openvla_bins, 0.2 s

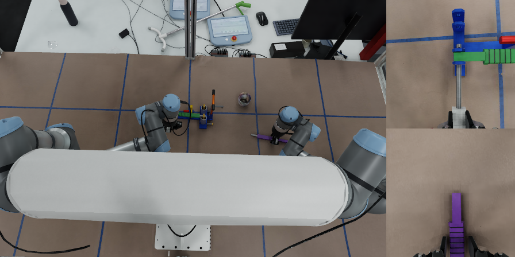R 447 57 1605, 0 40 92, -22 89 -39, 39. L -131 4 1515, -13 38 92, 99 9 10, 22. Camera 1505, 1 -40 -92

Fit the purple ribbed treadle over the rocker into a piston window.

128 128 128 128 128 128 114 128 128 128 128 127 128 94
